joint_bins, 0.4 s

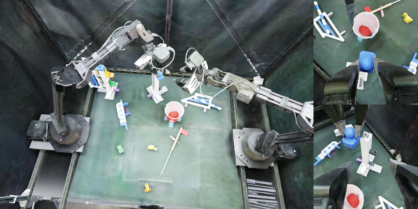R joints -29 -15 21 2 23 -2, 230 -53 305, 41 74 -53, 88 -48 0, 60. L joints 39 25 -41 -31 98 76, 234 27 298, -33 -40 -85, -75 67 -3, 21. Camera -229 14 984, 42 2 -91, 8 -100 1

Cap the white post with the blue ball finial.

128 128 128 128 128 128 255 140 148 89 125 148 126 0
